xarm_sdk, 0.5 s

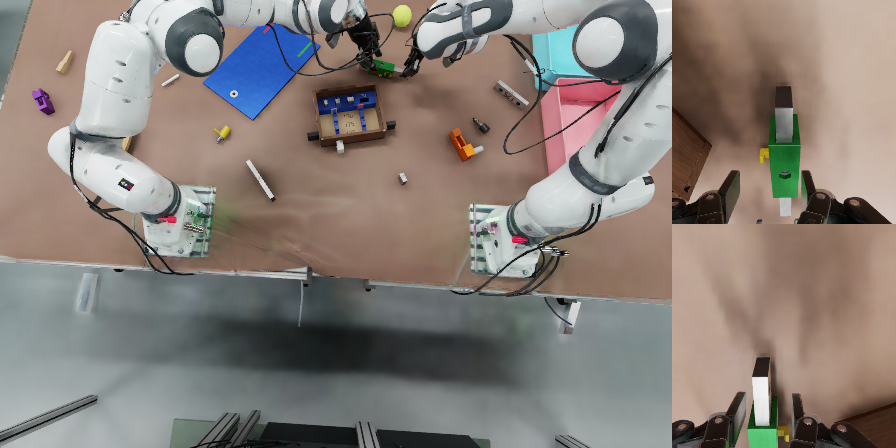R 510 -185 64, 4 25 -97, -98 21 2, 38. L 530 -85 71, -12 -47 -88, 97 -22 -1, 52. Camera -246 9 1035, 22 1 -98, 6 -100 0
right.set_servo_cartesian([510.4, -185.4, 63.5, 178.9, 14.6, -102.6])
right.set_gripper_position(380)
left.set_servo_cartesian([530.2, -85.4, 71.2, -179.3, 28.9, 77.4])
left.set_gripper_position(516)

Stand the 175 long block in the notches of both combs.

right.set_servo_cartesian([523.1, -168.2, 29.3, 179.7, 15.1, -102.4])
right.set_gripper_position(375)
left.set_servo_cartesian([539.0, -102.8, 49.4, -180.0, 30.1, 78.1])
left.set_gripper_position(524)
